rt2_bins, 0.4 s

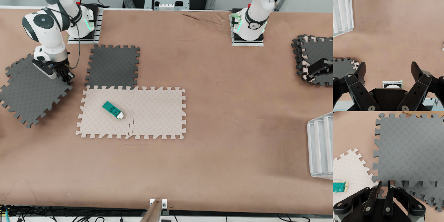R 396 -491 110, 22 -17 -96, -59 -81 1, 26. L 549 547 442, -3 -1 -100, -4 -100 1, 88. Camera 872 45 1041, -32 -2 -95, -2 100 -1

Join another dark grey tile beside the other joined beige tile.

0 144 158 130 129 129 184 255 128 128 128 128 128 128 0
